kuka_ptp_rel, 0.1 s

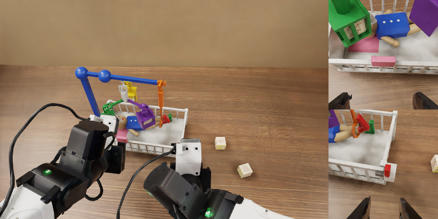R joints 60 80 43 -14 43 40, 267 -22 143, 82 6 -57, 7 -100 0, 26. L joints -22 62 36 -20 -12 -12, 302 166 146, 71 -7 -70, -9 -100 1, 51. Camera 7 -5 703, 60 6 -80, 5 -100 -4

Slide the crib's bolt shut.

END
